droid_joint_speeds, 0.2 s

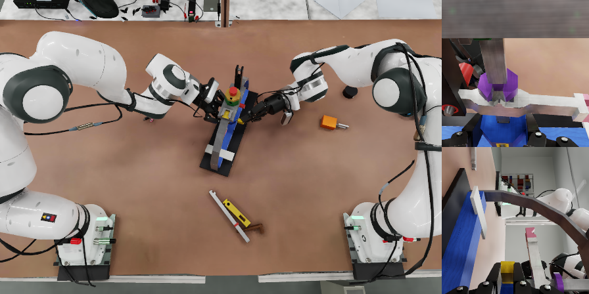R joints 11 51 12 -105 77 95 116, 388 -62 106, -49 87 -1, -1 0 100, 16. L joints -11 36 -33 -114 -64 144 129, 401 -1 112, -28 -75 -60, -94 35 0, 49. Camera -88 36 1046, 36 0 -93, -1 -100 0

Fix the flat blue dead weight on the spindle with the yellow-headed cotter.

[0.01, 0.01, -0.01, 0.02, 0.00, 0.00, 0.01, 1.00, 0.01, 0.00, -0.01, 0.00, 0.00, 0.01, 0.00, 0.90]
